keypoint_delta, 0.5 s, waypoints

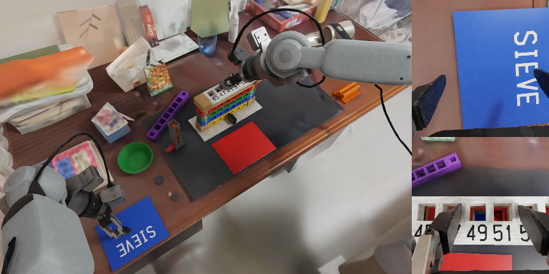R 68 635 586, -32 82 47, 82 -1 57, 64. L -241 765 196, 26 96 6, 53 -10 -84, 92. Camera 814, -1 86 52, 100 1 0

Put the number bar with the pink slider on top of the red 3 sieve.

R499506505533500522465502474
